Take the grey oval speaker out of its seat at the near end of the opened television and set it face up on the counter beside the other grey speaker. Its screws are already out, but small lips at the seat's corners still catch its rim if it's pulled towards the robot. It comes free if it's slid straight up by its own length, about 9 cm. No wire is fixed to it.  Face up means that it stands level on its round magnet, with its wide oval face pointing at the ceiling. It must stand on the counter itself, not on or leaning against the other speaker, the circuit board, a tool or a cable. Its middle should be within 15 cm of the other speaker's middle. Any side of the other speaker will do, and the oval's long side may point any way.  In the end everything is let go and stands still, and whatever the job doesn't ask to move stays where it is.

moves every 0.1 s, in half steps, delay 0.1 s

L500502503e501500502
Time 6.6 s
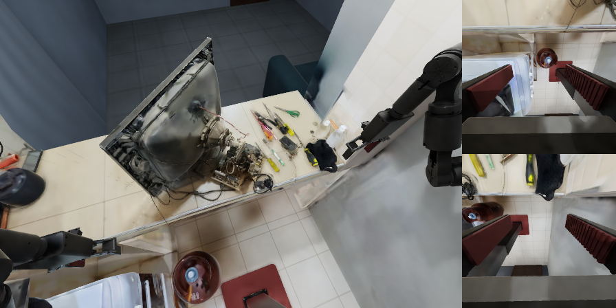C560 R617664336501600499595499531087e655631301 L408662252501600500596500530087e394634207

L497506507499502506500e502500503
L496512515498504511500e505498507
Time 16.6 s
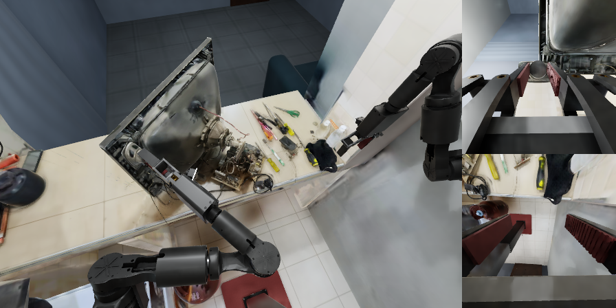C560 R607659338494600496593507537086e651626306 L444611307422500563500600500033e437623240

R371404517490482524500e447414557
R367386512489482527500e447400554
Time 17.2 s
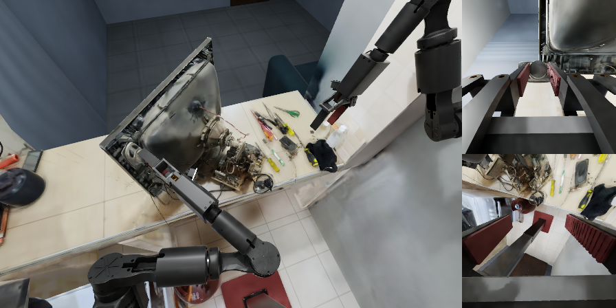C560 R568624341470593480579536549086e636595320 L444611307422500563500600500033e437623240

R427352493487500524500e482386513
R443364496490502521500e489398505
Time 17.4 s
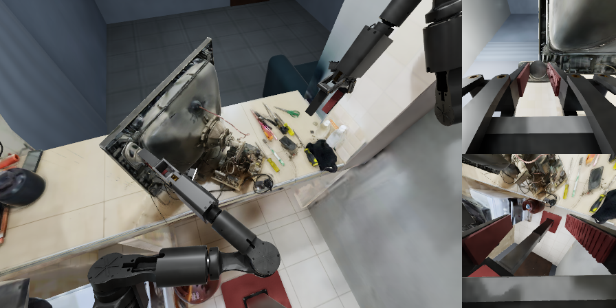C560 R559608340462589475575545547086e633583322 L444611307422500563500600500033e437623240

R458386495493502517500e493416500
R471412496493502515500e496436498
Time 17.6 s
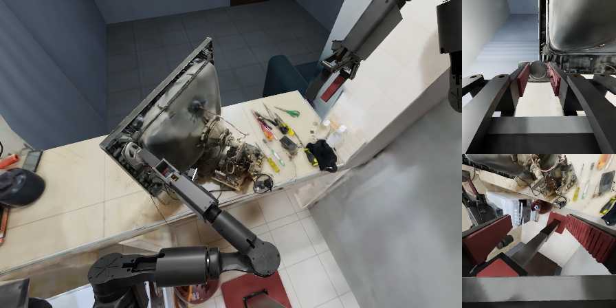C560 R554595339455585472572552545086e632574323 L444611307422500563500600500033e437623240

R484446499496502508500e499462498
R496478501e499484498
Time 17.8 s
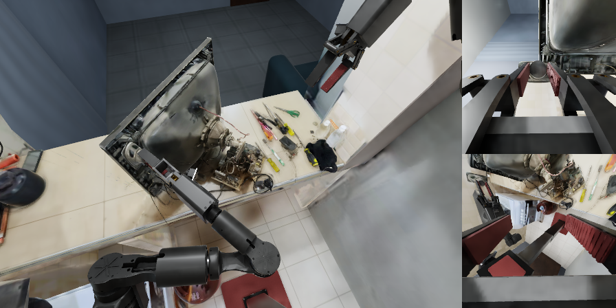C560 R551587339452582471570557543086e632568323 L444611307422500563500600500033e437623240

R499496498
hold
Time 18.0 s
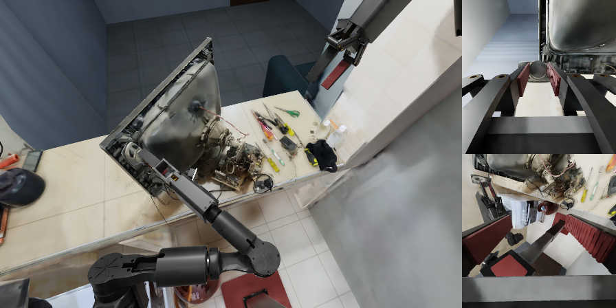C560 R551586339451582471570557543086e632566323 L444611307422500563500600500033e437623240

hold
hold
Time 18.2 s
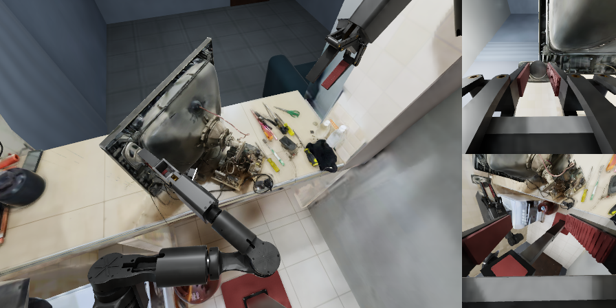C560 R551586339451582471570557543086e632566323 L444611307422500563500600500033e437623240

L505490507504502502500e498498501
L522464528514510510500e497490507
L548430552526520521500e496478515
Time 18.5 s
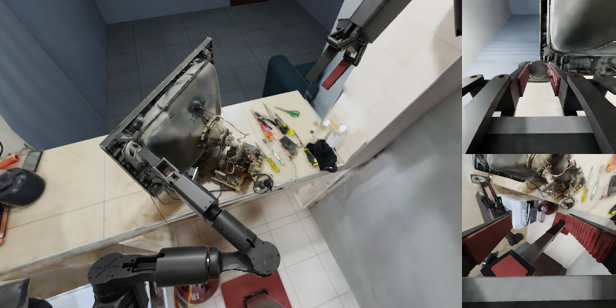C560 R551586339451582471570557543086e632566323 L444611307423499563500600501033e437623240

L578400567537528533500e495468521
L612376570545536544500e494460526
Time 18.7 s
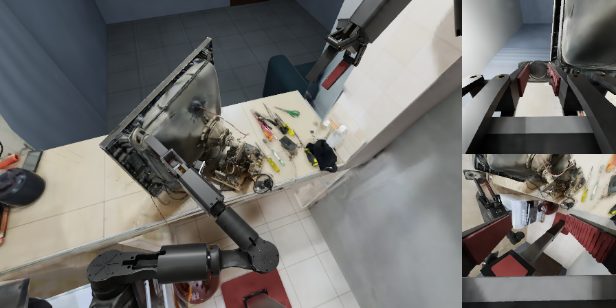C560 R551586339451582471570557543086e632566323 L451601314430483570491599514033e436620242

L646368562549542556500e492454527
L680378548548548569500e491448528
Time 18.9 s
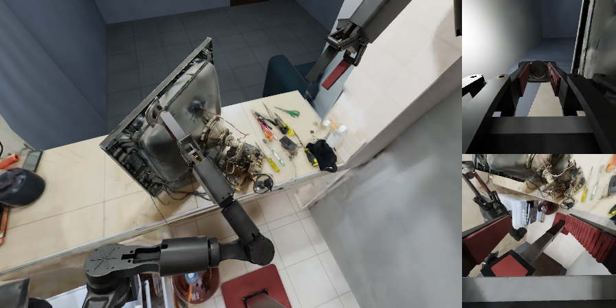C560 R551586339451582471570557543086e632566323 L465588322446460574477591533033e436616245

L704408531544550577500e488446528
L716452516538546583500e491446526
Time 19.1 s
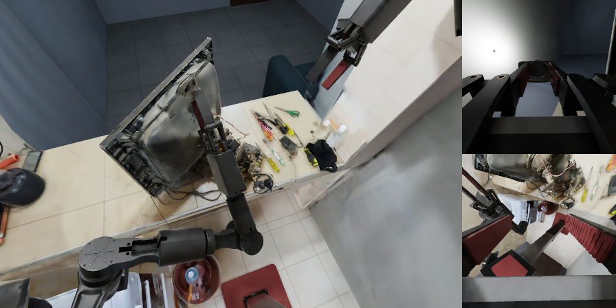C560 R551586339451582471570557543086e632566323 L480578326466441573467580549033e435612247

L712504506535542588500e492446523
L688554503527536591500e489448520
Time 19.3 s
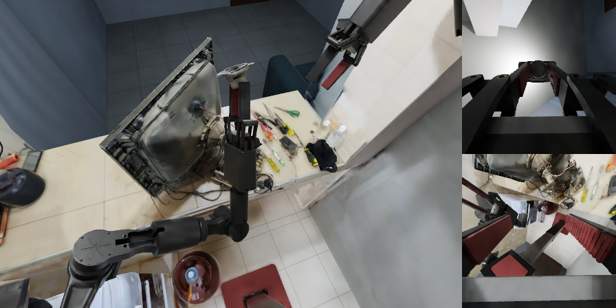C560 R551586339451582471570557543086e632566323 L503572327499425566456560567033e434606250

L648592509522526587500e487450516
L603612518515518577500e492458513
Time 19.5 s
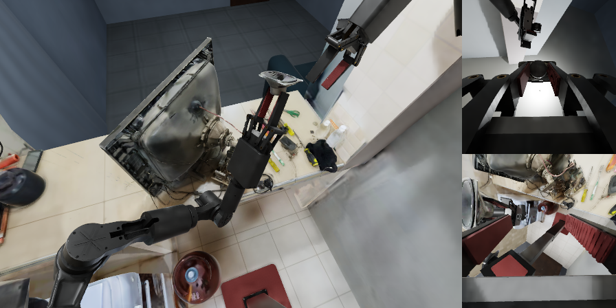C560 R551586339451582471570557543086e632566323 L529580328541426553450531581033e433600252

L566614525511510565500e492464510
L533592523508506550500e495474506
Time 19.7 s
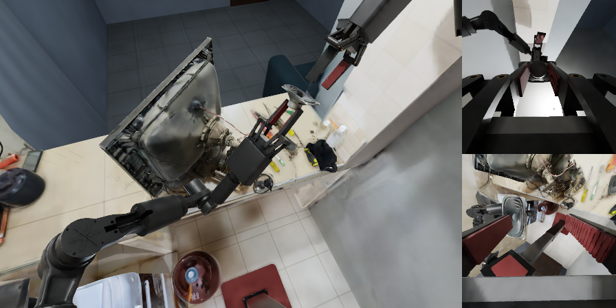C560 R551586339451582471570557543086e632566323 L539593330563438547449512585033e432596254

L513556518505502531500e493484505
L501518509502500510500e498494501
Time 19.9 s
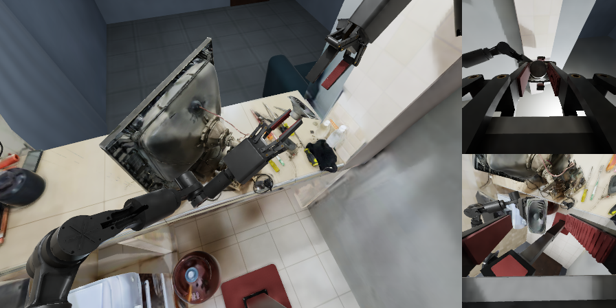C560 R551586339451582471570557543086e632566323 L542601331572447545449503586033e431594254

L498502504
hold
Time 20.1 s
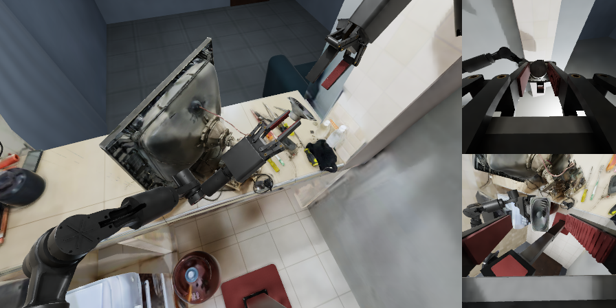C560 R551586339451582471570557543086e632566323 L542604333575451544449500586033e431593254

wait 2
R495510496500500500495 L500498500500500500506
R491520491500500500495
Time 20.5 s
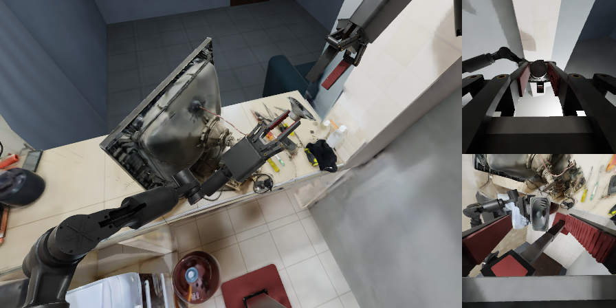C560 R551586339451582471570557543086e632567323 L542604333575451544449500586033e431593254

R490524490500500500495
R490526490500500500491
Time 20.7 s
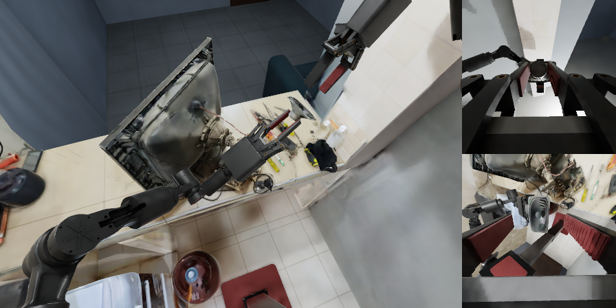C560 R550588338451582471571557542082e632569323 L542603333575450544449500586033e431593254

R490526490500500500491
R490524490500500500491
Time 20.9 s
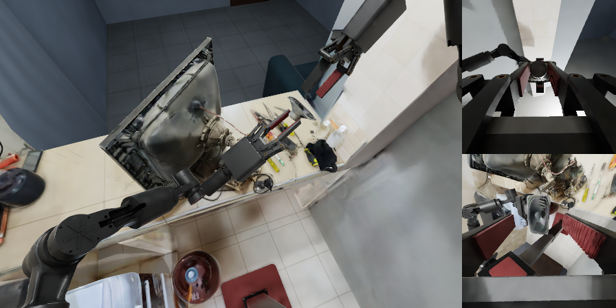C560 R549591337451582471571557542076e632572323 L542603333575450544449500586033e431593254

R493516493500498500491
R494516495500498500492
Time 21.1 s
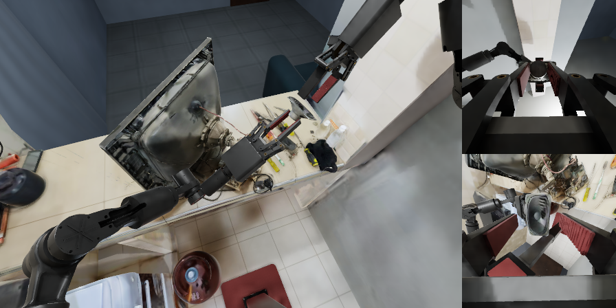C560 R548593336451582471571557542070e633574323 L542603333575450544449500586033e431593254

R491518494500500500494
R490518492
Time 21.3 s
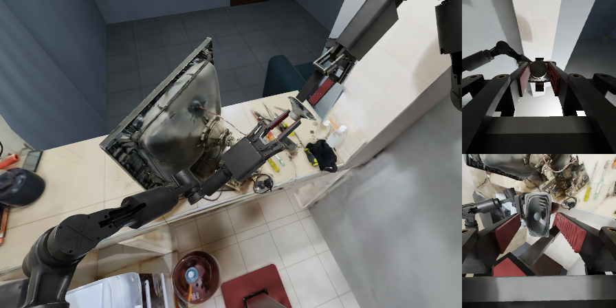C560 R547595336451582471570557543062e632575323 L542603333575450544449500586033e431593254

R491514494
R492512496
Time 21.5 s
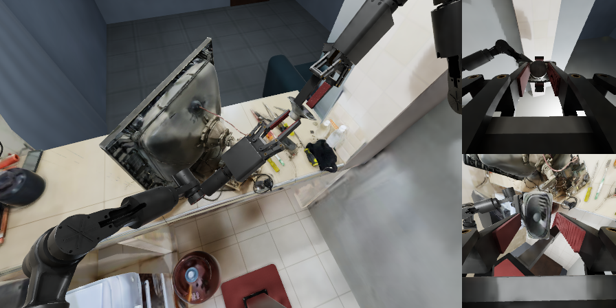C560 R546596335451582471570557543062e632576323 L542603333575450544449500586033e431593254

R492512496
R494512495
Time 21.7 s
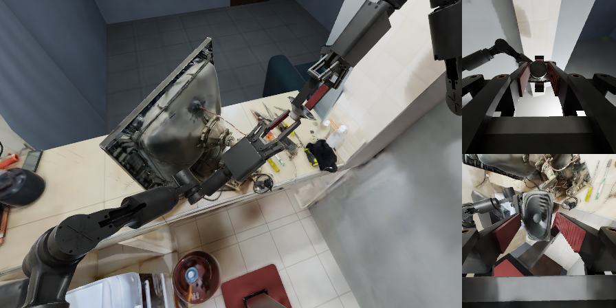C560 R545598334451582471570557543062e632577323 L542603333575450544449500586033e431593254

R495510496
R496508498
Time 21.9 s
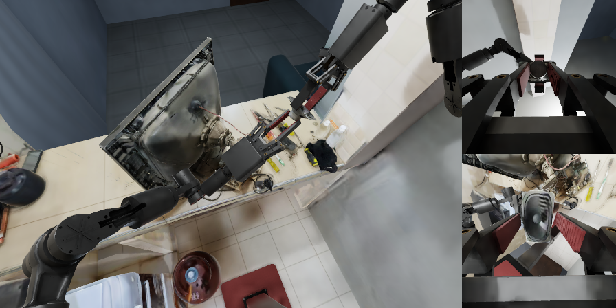C560 R545599334451582471570557543062e632578323 L542603333575450544449500586033e431593254

R497504500500500500495
R500500500500500500495
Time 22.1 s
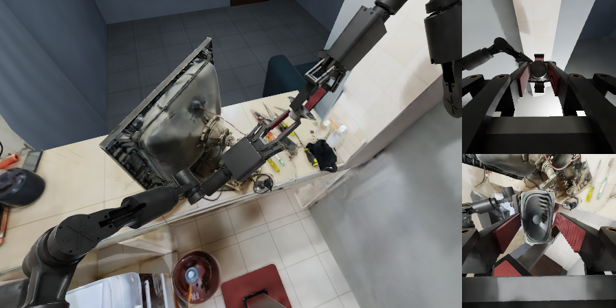C560 R545599334451582471570557543062e632579323 L542603333575451544449500586033e431593254

R500500500500500500491
R500500500500500500491
